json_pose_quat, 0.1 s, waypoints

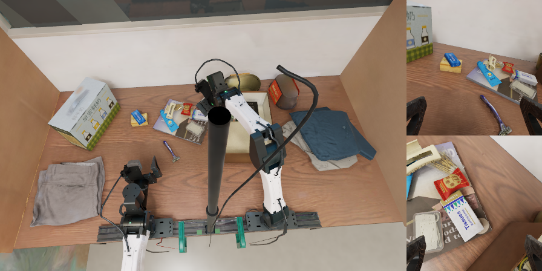R 516 -24 167, 51 31 -80, 66 -73 14, 93. L 239 250 173, 99 1 -16, 4 -98 19, 94. Camera -104 18 1007, 47 -2 -88, -6 -100 -2
{"right": {"position": [0.516, -0.024, 0.167], "rotation": [0.048, -0.878, -0.361, -0.310], "gripper": 0.093}, "left": {"position": [0.239, 0.250, 0.173], "rotation": [0.059, 0.756, 0.079, 0.647], "gripper": 0.094}}

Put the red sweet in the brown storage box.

{"right": {"position": [0.534, 0.034, 0.118], "rotation": [0.089, -0.815, -0.468, -0.329], "gripper": 0.094}}
